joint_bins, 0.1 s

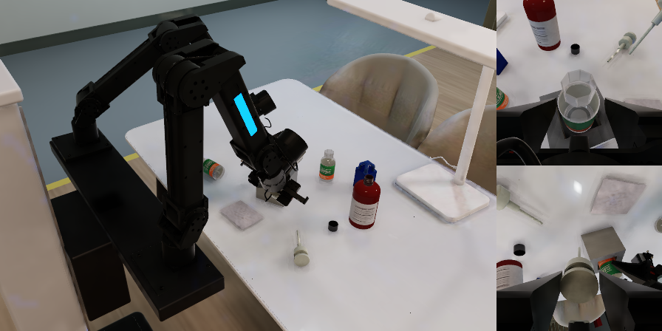R joints 5 91 27 8 -20 -5, 304 -162 171, 47 41 -78, -34 90 27, 36. L joints -16 144 83 0 48 -125, 431 -9 105, 9 -79 -61, -99 -11 0, 57. Camera -269 -857 871, 47 67 -57, 82 -58 0

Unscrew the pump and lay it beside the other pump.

120 139 121 150 117 114 69 128 129 129 128 130 129 175
